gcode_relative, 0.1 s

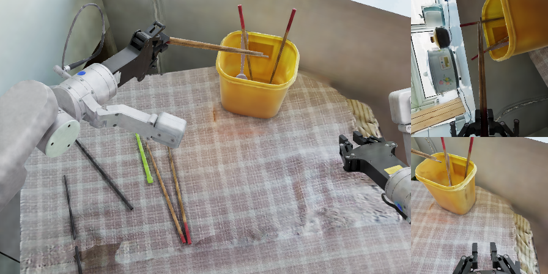R 437 -239 159, 81 15 -57, 15 -99 -4, 19. L 627 60 235, 68 -66 -33, -20 27 -94, 11. Camera 140 52 853, 44 -6 -90, -14 -99 0

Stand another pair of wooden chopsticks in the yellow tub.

T1 G91 G1 X0.0 Y0.0 Z0.0 A0.0 B0.0 C0.0 S19.8
T2 G91 G1 X0.0 Y0.0 Z0.0 A0.0 B0.0 C0.0 S0.0
